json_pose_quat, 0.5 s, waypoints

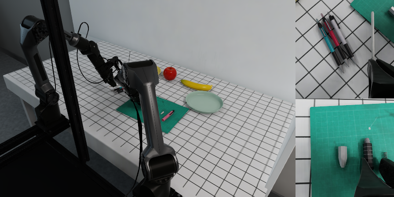R 333 44 26, 54 0 -84, 0 -100 0, 26. L 314 223 76, 34 -31 -89, -67 -74 0, 3. Camera -351 -530 668, 64 51 -56, 63 -78 1
{"right": {"position": [0.333, 0.044, 0.026], "rotation": [0.000, 0.960, -0.002, 0.282], "gripper": 0.026}, "left": {"position": [0.314, 0.223, 0.076], "rotation": [0.086, 0.905, -0.351, 0.222], "gripper": 0.003}}

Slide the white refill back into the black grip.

{"right": {"position": [0.337, 0.046, 0.019], "rotation": [0.000, 0.957, 0.004, 0.290]}, "left": {"rotation": [0.086, 0.905, -0.352, 0.222], "gripper": 0.000}}
